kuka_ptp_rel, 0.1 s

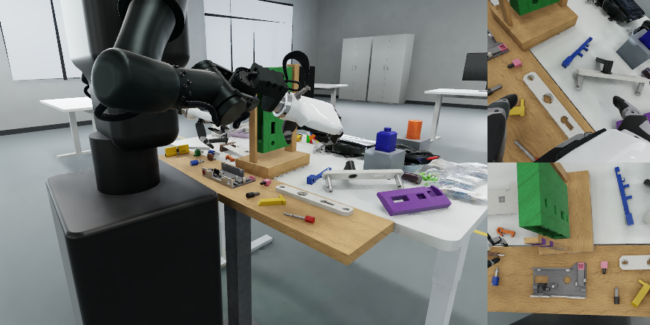R joints -28 -21 75 124 -114 -13 -35, 326 -274 187, 53 47 -70, 80 -55 24, 105, tips -1 73 202, -3 198 213, -13 120 143, -34 125 145, -52 130 146. L joints 0 30 -62 -87 138 1 -21, 328 173 79, 3 -48 -87, 78 -54 32, 44, tips 10 103 207, 12 167 213, 20 120 144, 41 126 145, 59 131 145. Camera -231 -769 348, 55 78 -30, 81 -58 -1

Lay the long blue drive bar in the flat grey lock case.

L: PTP_REL {A1 -0.96, A2 0.28, A3 1.68, A4 -0.51, A5 2.53, A6 -0.05, A7 -0.73}
L: GRIP(30.2)
L: SET_thumb({thumb_x 0.0, thumb_y 1.9, thumb_z -0.3})
L: SET_index({index_x 0.0, index_y -1.7, index_z -0.5})
